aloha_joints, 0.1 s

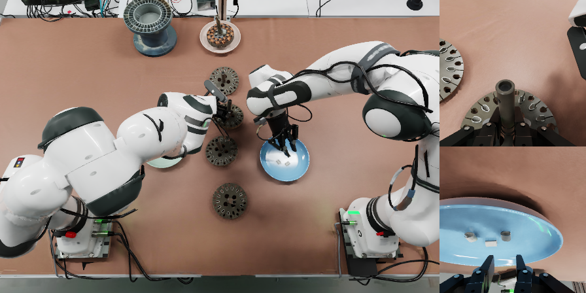R joints 38 34 4 -114 5 99 6, 251 -260 51, -63 -43 -64, 56 -83 0, 32. L joints 89 -43 -143 -114 -131 154 105, 428 -15 55, 31 -63 -71, -80 -57 16, 18. Camera -93 25 1043, 34 0 -94, 0 -100 0
[1.560, -0.745, -2.490, -1.996, -2.280, 2.689, 1.834, 0.20, 0.657, 0.593, 0.070, -1.987, 0.083, 1.723, 0.101, 0.36]

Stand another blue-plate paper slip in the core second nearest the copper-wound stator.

[1.562, -0.751, -2.492, -1.991, -2.277, 2.691, 1.830, 0.00, 0.656, 0.663, 0.069, -1.940, 0.077, 1.729, 0.092, 0.35]
